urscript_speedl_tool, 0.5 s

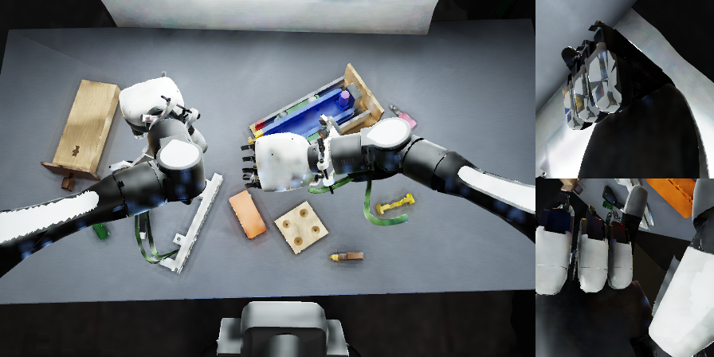R 7 783 248, -14 96 -23, 99 14 -2, 46, tips 38 108 70, 40 38 78, 25 72 4, 39 72 -9, 55 69 -26. L -172 737 315, 44 85 27, -50 -1 86, 74, tips 24 -120 73, 30 -23 76, 17 -69 6, 32 -69 -7, 46 -70 -20. Camera 867, -2 96 29, 100 2 0

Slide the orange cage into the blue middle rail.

speedl(in_tool([-0.073, -0.063, 0.054, -0.25, 0.27, -0.58]), a=5) # right
rq_move(108) # right
set_thumb([0.000, 0.004, 0.000]) # right
set_index([0.000, -0.004, 0.001]) # right
set_middle([0.000, 0.000, 0.000]) # right
set_ring([0.000, 0.000, 0.000]) # right
set_little([0.000, 0.000, 0.000]) # right
speedl(in_tool([0.000, 0.000, 0.000, 0.00, 0.00, 0.00]), a=5) # left
rq_move(48) # left
set_thumb([0.000, 0.000, 0.000]) # left
set_index([0.000, 0.000, 0.000]) # left
set_middle([0.000, 0.000, 0.000]) # left
set_ring([0.000, 0.000, 0.000]) # left
set_little([0.000, 0.000, 0.000]) # left
